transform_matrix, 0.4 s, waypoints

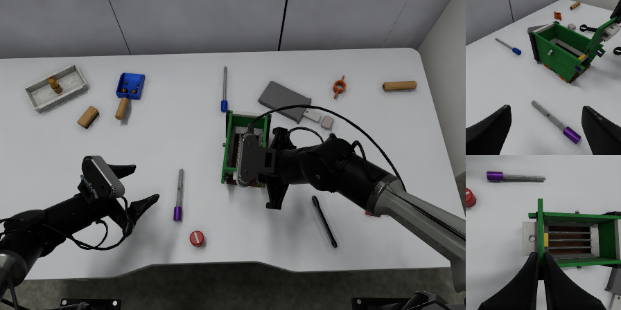R 271 -39 173, 25 46 -85, 97 -11 22, 5. L 252 187 153, 54 -66 -52, -77 -64 1, 73. Camera 9 2 853, 40 0 -92, -1 -100 -1
right matrix: -0.008 0.969 0.248 0.271 0.879 -0.112 0.464 -0.039 0.477 0.222 -0.850 0.173; gripper: 0.005
left matrix: 0.339 -0.770 0.540 0.252 -0.401 -0.638 -0.658 0.187 0.851 0.007 -0.525 0.153; gripper: 0.073

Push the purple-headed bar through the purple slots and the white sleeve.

right matrix: -0.007 0.970 0.245 0.272 0.882 -0.109 0.459 -0.039 0.471 0.219 -0.854 0.166; gripper: 0.000
left matrix: 0.354 -0.757 0.549 0.254 -0.403 -0.654 -0.641 0.191 0.844 0.006 -0.537 0.150
